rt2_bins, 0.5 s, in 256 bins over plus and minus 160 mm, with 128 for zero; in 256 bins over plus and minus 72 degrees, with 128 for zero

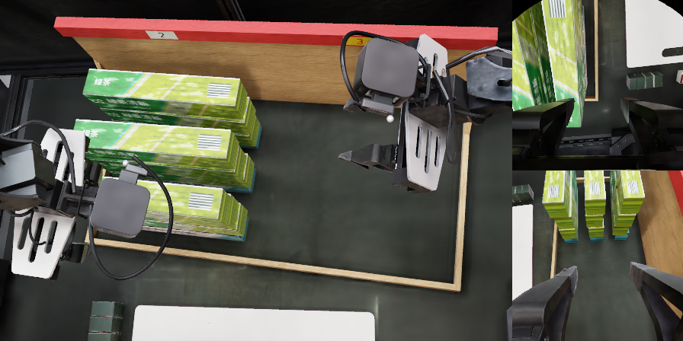R 212 -179 250, 7 78 -62, 100 -9 0, 53. L 109 117 250, 0 0 -100, -99 10 -1, 52. Camera -17 -214 850, 29 22 -93, 6 -98 -21

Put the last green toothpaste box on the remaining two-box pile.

0 128 128 128 128 128 128 1 128 128 128 128 128 128 2
